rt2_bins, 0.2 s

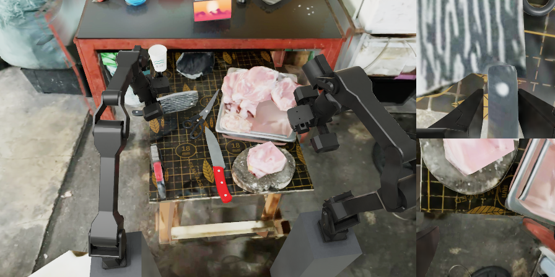R 225 -254 213, 24 6 -97, 96 11 24, 85. L 483 174 66, 3 -30 -95, -99 -16 2, 19. Camera -313 87 941, 59 -7 -80, -12 -99 0

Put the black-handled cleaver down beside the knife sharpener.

0 128 128 128 128 128 128 3 126 125 128 129 129 130 255
